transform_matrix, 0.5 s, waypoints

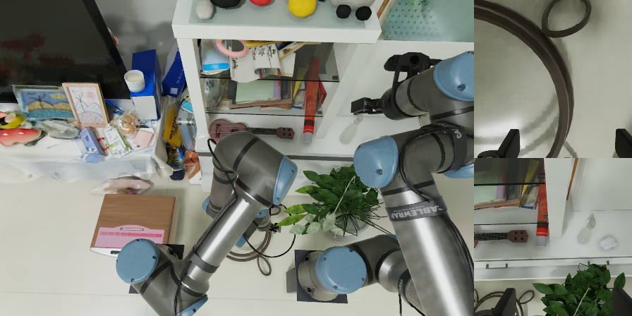R 371 -339 848, 47 -1 -88, -2 -100 0, 87. L 212 -121 144, -3 -20 -98, -15 -97 20, 87. Camera -87 2 1426, 47 2 -88, 4 -100 0
right matrix: 0.882 -0.021 0.471 0.371 -0.017 -1.000 -0.014 -0.339 0.471 0.004 -0.882 0.848; gripper: 0.087
left matrix: 0.988 -0.153 -0.029 0.212 -0.156 -0.967 -0.200 -0.121 0.003 0.202 -0.979 0.144; gripper: 0.087

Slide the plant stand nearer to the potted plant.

left matrix: 0.988 -0.152 -0.035 0.209 -0.156 -0.967 -0.200 -0.136 -0.004 0.203 -0.979 0.080; gripper: 0.036
